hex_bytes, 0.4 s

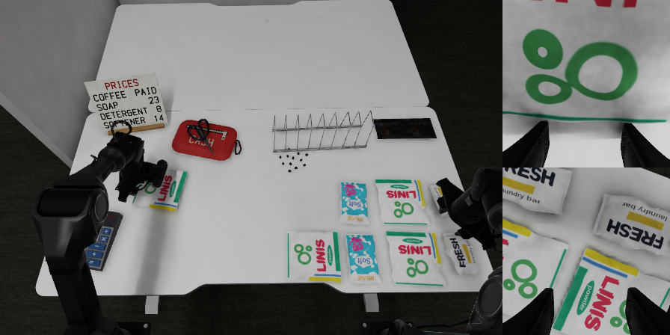R 464 718 245, 21 98 7, 33 0 -94, 51. L -367 845 408, -26 96 2, -15 -2 -99, 52. Camera 861, -2 88 48, 100 2 0

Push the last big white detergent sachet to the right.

8008008008008008007AAAB57ED73F8137E68217B2
